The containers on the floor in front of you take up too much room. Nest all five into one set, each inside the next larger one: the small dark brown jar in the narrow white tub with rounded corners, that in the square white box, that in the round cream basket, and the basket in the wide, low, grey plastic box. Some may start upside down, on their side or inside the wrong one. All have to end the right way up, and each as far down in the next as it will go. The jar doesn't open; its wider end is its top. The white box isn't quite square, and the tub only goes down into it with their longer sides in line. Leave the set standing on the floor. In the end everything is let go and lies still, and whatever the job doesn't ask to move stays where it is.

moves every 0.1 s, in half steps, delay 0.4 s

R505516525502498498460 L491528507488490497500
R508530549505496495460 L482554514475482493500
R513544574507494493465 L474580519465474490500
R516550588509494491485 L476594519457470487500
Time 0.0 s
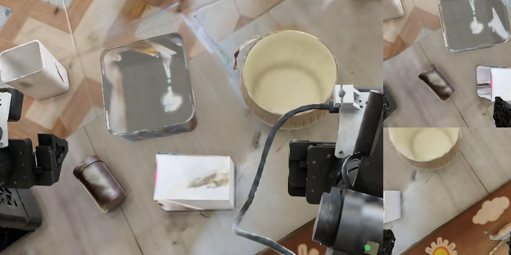C569 R519639280502589546600502492094 L411637291505588547600498493094

R517546595513492490492 L480592512458470485500
R517542595516492488500 L485586510460470483500
R517540597518492488500 L485588506460468483500
R517540597518490488500 L485590504458468483500
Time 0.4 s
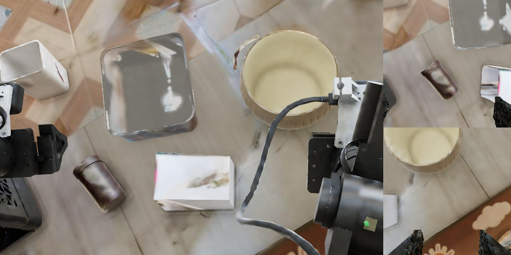C569 R520644285502589546600502493044 L407644294502592538600496502094

R517544597516490488500 L487590505458468483500
R517542597516490488500 L487590505458468483500
R515544596516490486500 L490590501458466483500
R515544596516490486500 L492592497456466483500
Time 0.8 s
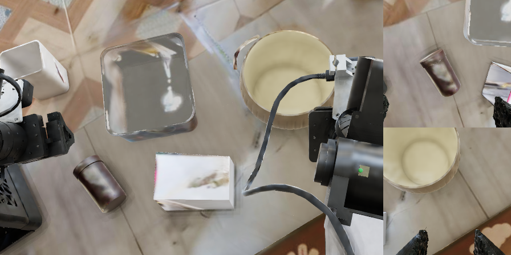C569 R522651295503587549600499495040 L404656297503598522598493516094

R513544592516490486500 L495588491458468483500
R513542590516490488500 L497582488460468483500
R508526565513492490500 L502554484469476486500
R507522557511492491500 L504544484473480489500
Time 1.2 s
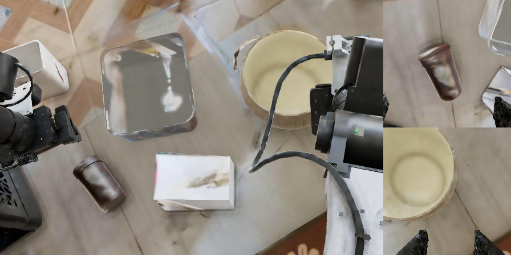C569 R525660309505585553600495498040 L400672300508600501593492535094

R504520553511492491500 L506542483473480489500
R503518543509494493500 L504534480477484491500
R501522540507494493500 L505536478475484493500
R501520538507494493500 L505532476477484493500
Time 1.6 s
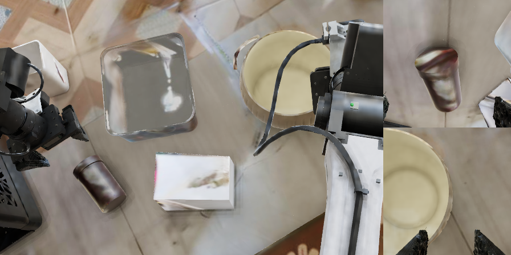C569 R527667320507582557600491501040 L398683301515598488588493548094

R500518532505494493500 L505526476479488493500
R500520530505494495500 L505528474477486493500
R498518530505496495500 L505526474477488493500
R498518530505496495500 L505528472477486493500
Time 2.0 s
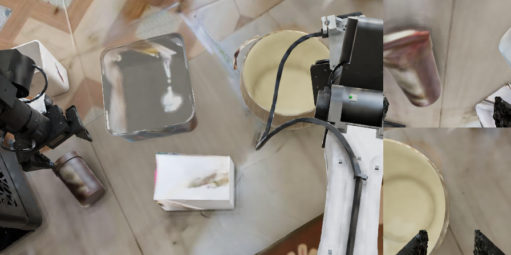C569 R528669325508580559599489502040 L399688302518597483585494553094

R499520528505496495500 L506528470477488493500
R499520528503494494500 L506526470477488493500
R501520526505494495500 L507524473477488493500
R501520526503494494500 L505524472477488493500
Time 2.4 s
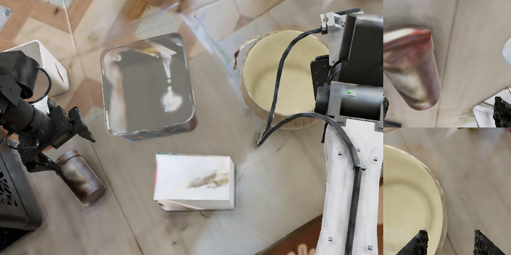C569 R529672328508579561599488503040 L399691301520596479582495556094

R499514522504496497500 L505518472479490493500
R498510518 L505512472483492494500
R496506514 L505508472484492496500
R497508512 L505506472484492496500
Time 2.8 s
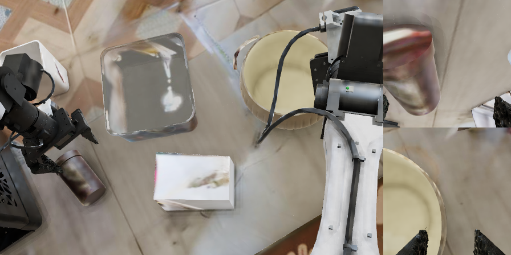C569 R529673330508579561599487503040 L399694301522595476581496559094

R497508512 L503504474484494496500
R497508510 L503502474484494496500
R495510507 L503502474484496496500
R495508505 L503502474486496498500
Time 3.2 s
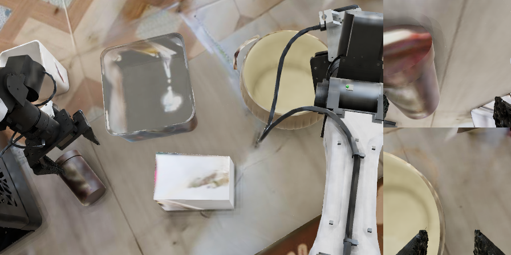C569 R529674331509578562599486504040 L399696301524594475580496560094

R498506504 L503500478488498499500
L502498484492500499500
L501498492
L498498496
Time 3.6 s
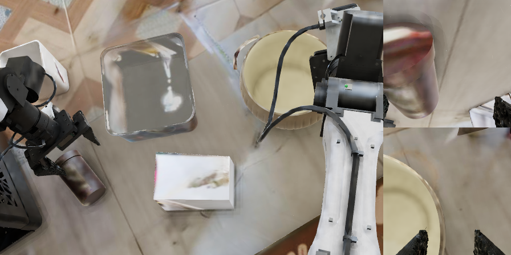C569 R529675332509577563599486504040 L399696300525593473578496562094

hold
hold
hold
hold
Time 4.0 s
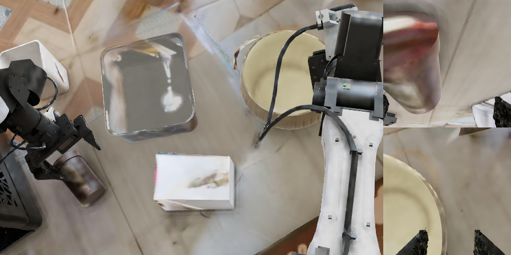C569 R529675333508577563599485505040 L400696298526592470578499563094

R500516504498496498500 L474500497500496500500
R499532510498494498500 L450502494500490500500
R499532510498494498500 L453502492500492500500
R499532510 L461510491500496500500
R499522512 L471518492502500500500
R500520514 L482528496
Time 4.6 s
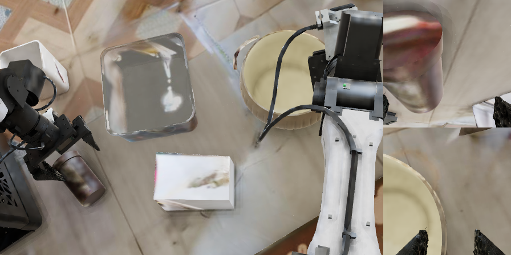C569 R529675333508577563599485505040 L399696297526591469577499563094

R501522512 L487536505504504502500
R499524510 L490538515508504503500
R499518510 L494538519510504503500
R499514510 L494534517512504503500
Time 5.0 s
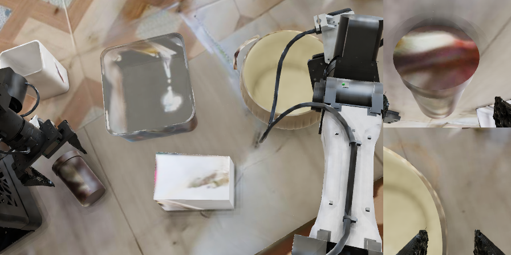C569 R529681334508578561598484507040 L392698296530590469572500569094

R497512510 L494530519512504503500
R497512508 L493528521512504503500
R497514506 L493528521510504503500
R497512506 L494528519510504503500
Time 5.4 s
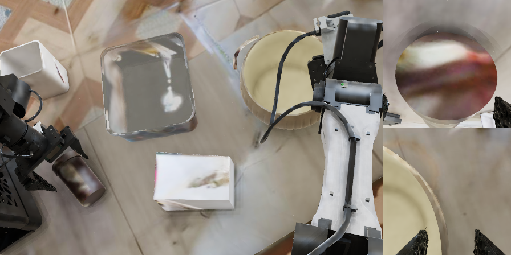C569 R530685335508578562598484507040 L391702294530589467572501569094

R496508503 L494522517510504503500
R496504502 L494516515510504503500
R496502502 L492510515510504503500
R496502502 L494510515510504503500
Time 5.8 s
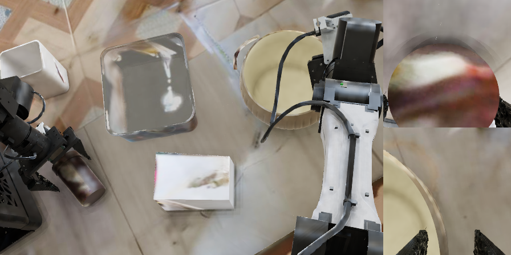C569 R530687336508578562598484507040 L391705294530590468572501569094

R496502502 L494508515510504503500
L494508515510504503500
L494506513508504503500
L495504509506504503500
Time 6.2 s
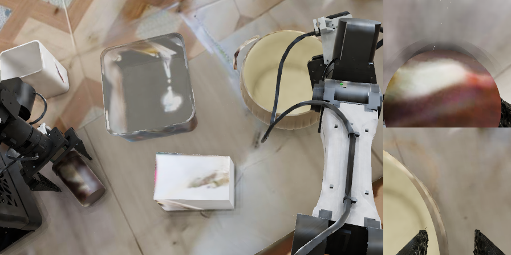C569 R530687337508578562598484507040 L391706294530590468572501569094

L495502505
L496502502
hold
hold
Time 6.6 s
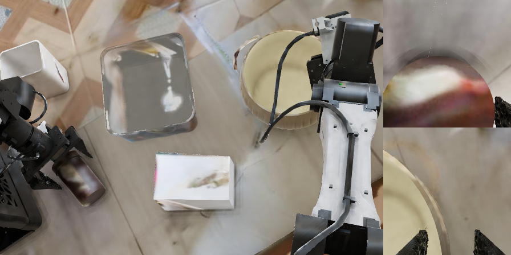C569 R529687337508578562598483508040 L391707296530591470573498569094

hold
hold
R500500500500500502460 L500498498498500500460
R500500500500500502460 L500498498498500500460
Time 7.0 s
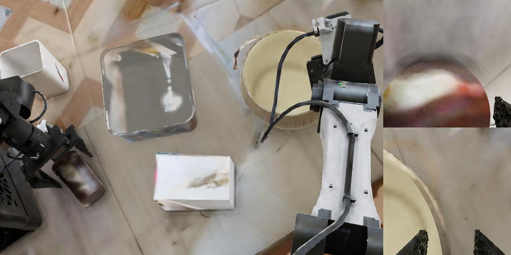C569 R529688337508578562598483508040 L391708296530591471573498568094

R502500500500500500483 L500498498498500500460
R500500498500500502489 L500498498500500500460
R500500498500500502489 L500498498500500500460
R500500498500500502489 L500498500500500500460
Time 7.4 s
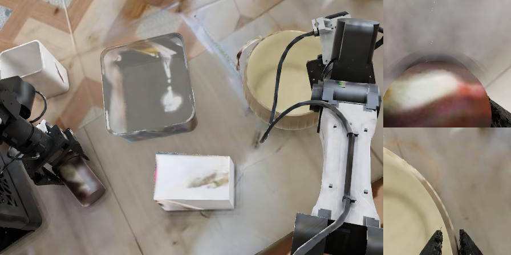C569 R529688337508578562598483508014 L391708296529591471573498568070

hold
hold
R496466498 L500478500506500503490
R492430499 L500458500511502507490
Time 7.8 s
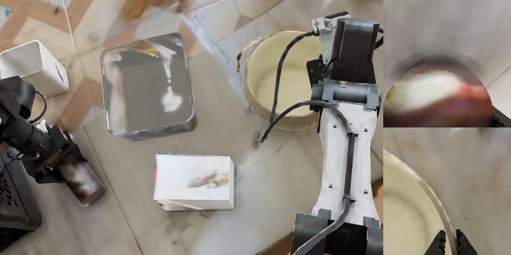C569 R529688337508578562598483508012 L391708296529591471573498568065

R476406499500502502490 L500450500521504513490
R466382502 L500444502528506517490
R453374502506504501490 L501444506536506518490
R442376495506506501490 L504452515540508521490
R439376491508508499490 L504458519542506521490
R439376489508510499490 L501460524542506521490
R439382489508512499490 L498454530547506524490
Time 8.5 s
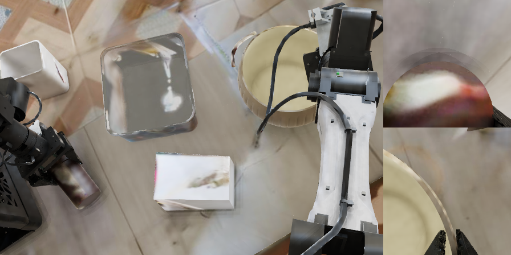C569 R526682338507580560598484509012 L389703295523594476575498566065

R441386491510512499490 L498448534553506527490
R439396489510512499490 L498444534557508527490
R439404487508512499490 L497440540561508530490
R437408488508514499490 L494438546563508530490
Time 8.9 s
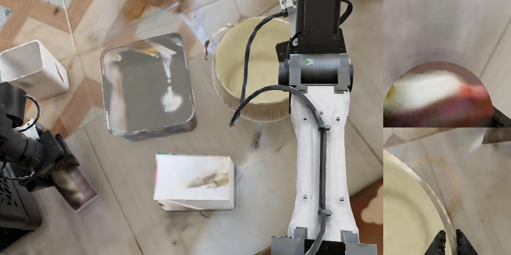C569 R515672339506581559598485511012 L390698294514598489579496561065

R437412490508514499490 L494438550565508530490
R436428492508514499490 L494436554567508530490
R436446494504514500490 L493432558569508528490
R438462495500514500490 L495428562571510529490
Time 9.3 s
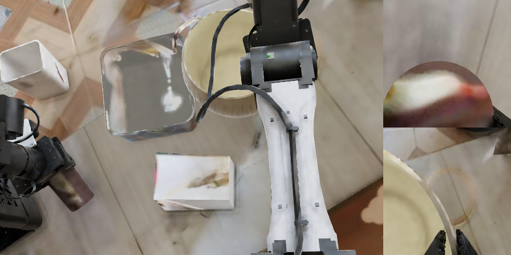C569 R503664339506580559598485510012 L390693293501600509583494555065

R438468497500516500490 L494422566571510529490
R436468494502516498490 L495420572573510531490
R436468494504516498490 L495416576575510531490
R436472496504514498490 L494418580577510529490
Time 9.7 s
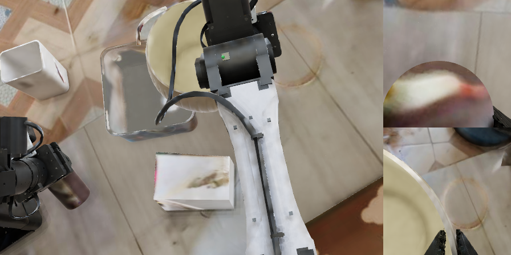C569 R491656339506578562599485509012 L390689293491596527587494549065

R438476497504514498490 L494416584577510529490
R446482498504514498490 L495422590581512528490
R452486496504514498490 L499424593583512528490
R464488498504514498490 L501434589576510521490
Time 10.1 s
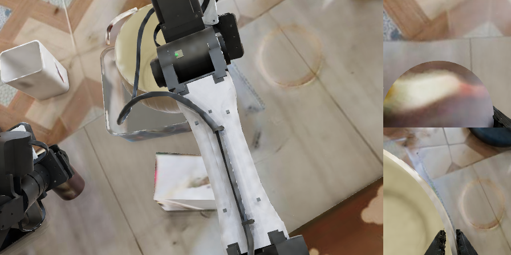C569 R476655339506580560599486508012 L389685297480584551591497541065

R474488499506514499490 L503432589569508516490
R484486500506514499490 L506434585560504507490
R488484499506512497490 L505444573548500502490
R496478500508512497490 L503440557542498499490
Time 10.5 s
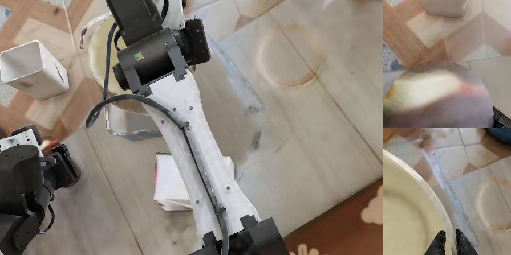C569 R465657339507580560599486507012 L387687301474571566594503534065

R498478500508510499490 L502442549538498499490
R498478500508510499490 L501448542536498498490
R502478502508508499490 L501452538532498498490
R500482502508508497490 L502456536531498498490
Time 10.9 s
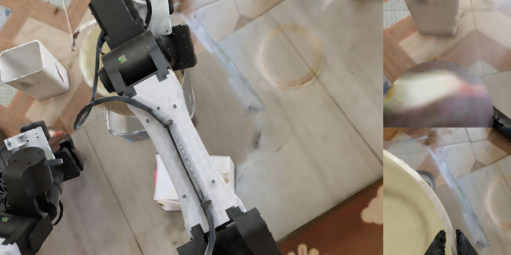C569 R459660339508581558599486505012 L387690309473559576595505530065

R498486504508508497490 L502454536531496496490
R498490504508508497490 L502456536531496496490
R495494505506508499490 L502460534531496496490
R495498505506508499490 L502460534531496496490
